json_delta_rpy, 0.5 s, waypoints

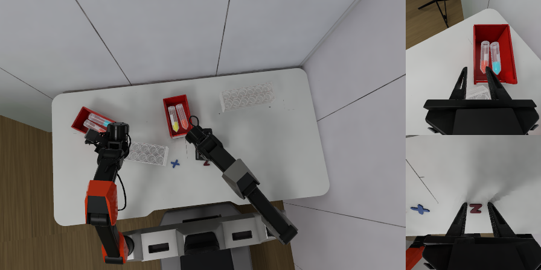R 331 -68 14, -8 1 -100, -8 -100 0, 42. L 452 359 95, 41 67 -62, 85 -53 -1, 38. Camera 223 -9 1245, 17 -4 -98, -12 -99 2

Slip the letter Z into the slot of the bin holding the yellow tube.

{"right": {"position": {"x": -0.8, "y": 1.1, "z": -3.8}, "rotation": {"roll": -0.3, "pitch": -0.2, "yaw": 0.3}, "grip": 0.43}, "left": {"position": {"x": -0.2, "y": -0.2, "z": -0.1}, "rotation": {"roll": 0.0, "pitch": 0.1, "yaw": 0.0}, "grip": 0.37}}
